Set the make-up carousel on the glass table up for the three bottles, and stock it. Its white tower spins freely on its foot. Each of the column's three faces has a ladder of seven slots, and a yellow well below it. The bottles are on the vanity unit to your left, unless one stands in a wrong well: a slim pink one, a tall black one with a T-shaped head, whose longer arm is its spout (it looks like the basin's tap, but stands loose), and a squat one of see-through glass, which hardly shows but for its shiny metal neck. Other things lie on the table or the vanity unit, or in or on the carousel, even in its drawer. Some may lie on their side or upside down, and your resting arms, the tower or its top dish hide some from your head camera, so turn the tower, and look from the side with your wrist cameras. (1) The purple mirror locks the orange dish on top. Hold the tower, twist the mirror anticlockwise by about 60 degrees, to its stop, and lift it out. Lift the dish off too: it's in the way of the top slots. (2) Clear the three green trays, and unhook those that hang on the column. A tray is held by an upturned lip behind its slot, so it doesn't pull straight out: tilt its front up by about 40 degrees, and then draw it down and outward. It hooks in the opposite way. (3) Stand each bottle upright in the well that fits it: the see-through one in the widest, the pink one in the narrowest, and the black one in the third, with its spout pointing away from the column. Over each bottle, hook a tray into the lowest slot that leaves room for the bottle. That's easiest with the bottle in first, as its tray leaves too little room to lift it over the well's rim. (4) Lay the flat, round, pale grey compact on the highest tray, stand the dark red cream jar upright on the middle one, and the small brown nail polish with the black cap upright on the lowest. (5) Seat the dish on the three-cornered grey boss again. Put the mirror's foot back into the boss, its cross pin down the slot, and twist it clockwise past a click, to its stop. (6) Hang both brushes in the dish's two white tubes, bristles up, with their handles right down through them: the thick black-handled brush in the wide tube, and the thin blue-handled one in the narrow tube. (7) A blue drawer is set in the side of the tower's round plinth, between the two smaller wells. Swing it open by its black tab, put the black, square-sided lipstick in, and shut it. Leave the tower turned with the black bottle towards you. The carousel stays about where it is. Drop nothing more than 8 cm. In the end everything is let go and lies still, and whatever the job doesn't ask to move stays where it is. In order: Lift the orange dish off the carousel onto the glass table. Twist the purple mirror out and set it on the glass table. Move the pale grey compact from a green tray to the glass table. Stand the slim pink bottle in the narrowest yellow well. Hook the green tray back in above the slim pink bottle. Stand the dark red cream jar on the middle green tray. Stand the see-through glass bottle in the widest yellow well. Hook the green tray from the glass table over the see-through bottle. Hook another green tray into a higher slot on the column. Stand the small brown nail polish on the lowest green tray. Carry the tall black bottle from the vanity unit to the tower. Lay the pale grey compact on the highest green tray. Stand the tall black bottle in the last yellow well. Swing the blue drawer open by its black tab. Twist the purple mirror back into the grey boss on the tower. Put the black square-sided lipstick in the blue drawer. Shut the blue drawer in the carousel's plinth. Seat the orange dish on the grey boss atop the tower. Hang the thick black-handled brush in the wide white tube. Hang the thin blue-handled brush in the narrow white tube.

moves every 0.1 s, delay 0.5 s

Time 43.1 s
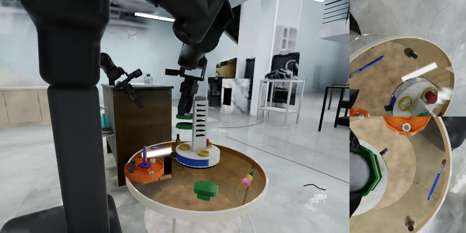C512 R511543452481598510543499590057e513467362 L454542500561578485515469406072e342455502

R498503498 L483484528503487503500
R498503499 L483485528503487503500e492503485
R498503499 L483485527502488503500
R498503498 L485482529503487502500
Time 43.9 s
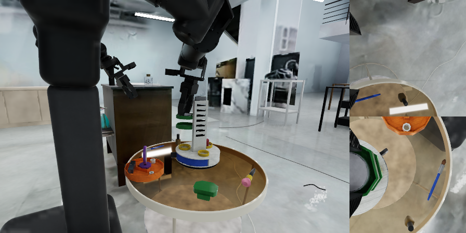C512 R511543452481598510543499590057e513467362 L440532521552585509551477417072e334454492

R498503498 L484482528504487501500
R498503499 L484481530504487501500
R498503499 L483482529504487501500
R498503498 L483481529504487501500
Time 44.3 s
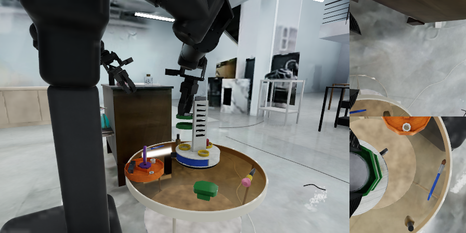C512 R511543452481598510543499590057e513467362 L433525532548585522565482426072e333454488

R498503498 L483481528504487501500
R498503499 L483481529504487501500
R498503499 L483482529504487501500
R498503498 L483481529504487501500
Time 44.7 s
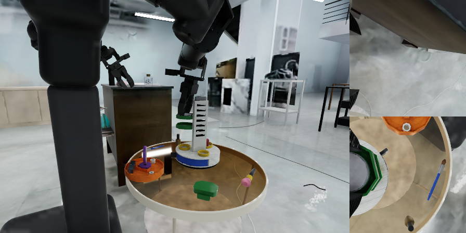C512 R511543452481598510543499590057e513467362 L427518544540585534578488439072e331453486

R498503498 L484481528504487501500e503503503
R498503499 L484481529505487501500e504504505
R498503499 L486480529505487500500
R498503498 L487481526504488500500
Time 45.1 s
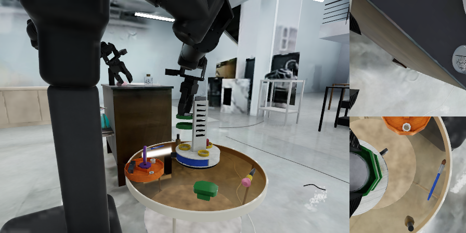C512 R511543452481598510543499590057e513467362 L421511553532584544587492452072e331452486

R498503498 L492488517502493500500
R498503499 L494490514502494500500
R498503499 L493490514502494500500
R498503498 L494490514502494500500
